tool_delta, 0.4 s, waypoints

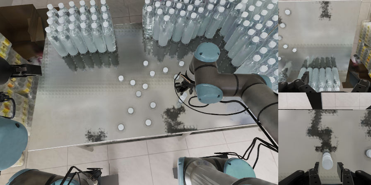R 217 755 350, 0 100 0, -99 0 -11, 42. L -369 453 279, -5 88 46, -99 0 -10, 87. Camera 866, -2 91 42, 100 2 0

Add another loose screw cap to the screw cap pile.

R383496554500500500499
